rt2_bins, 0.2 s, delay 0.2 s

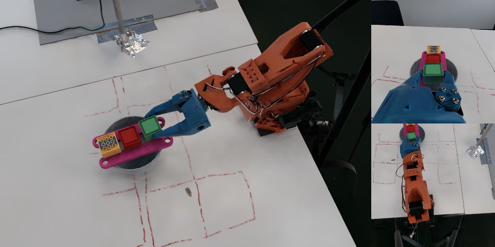R 225 15 106, 96 9 -28, 9 -100 0, 30. Camera 256 298 659, -13 -44 -89, -96 29 0

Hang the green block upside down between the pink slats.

0 127 128 123 128 128 128 197
